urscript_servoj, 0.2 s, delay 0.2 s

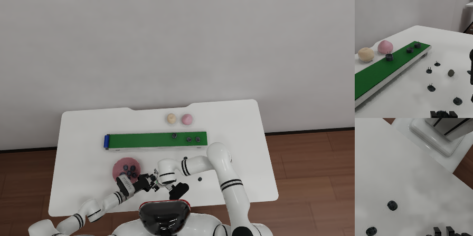R joints 86 105 -159 -84 76 59 240, 229 44 103, 1 16 -99, -62 78 12, 13. L joints -7 -86 156 82 -14 16 -17, 270 83 74, 44 -71 -54, -85 -53 0, 23. Camera 65 -43 1296, 40 -2 -92, -8 -100 -1
servoj([1.4962, 1.8328, -2.7771, -1.4579, 1.3304, 1.0217, 4.1952]) # right
rq_move(199) # right
servoj([-0.1263, -1.4993, 2.7145, 1.4318, -0.2521, 0.2757, -0.3038]) # left
rq_move(156) # left

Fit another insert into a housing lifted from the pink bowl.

servoj([1.4701, 1.8345, -2.8029, -1.3942, 1.3611, 1.0411, 3.3960]) # right
rq_move(193) # right
servoj([-0.2112, -1.7640, 2.4620, 1.3999, -0.2850, -0.0720, -0.2975]) # left
rq_move(182) # left
